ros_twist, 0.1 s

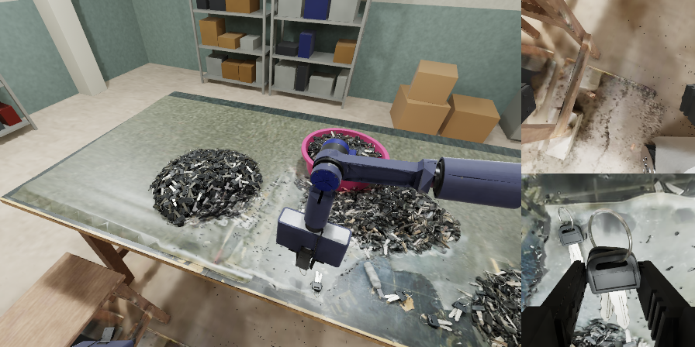R 532 -115 98, 1 0 -100, 43 90 0, 28. L 444 434 -234, 51 1 -86, 2 -100 0, 82. Base. Camera 216 0 670, 75 -1 -66, 0 -100 1

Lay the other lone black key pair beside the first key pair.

right_twist: {linear: {x: 0.003, y: 0.000, z: -0.059}, angular: {x: 0.01, y: 0.06, z: 0.09}}
right_gripper: {position: 0.016}
left_twist: {linear: {x: 0.000, y: 0.000, z: 0.000}, angular: {x: 0.00, y: 0.00, z: 0.00}}
left_gripper: {position: 0.082}
cmd_vel: {linear: {x: 0.000, y: 0.000}, angular: {z: 0.00}}
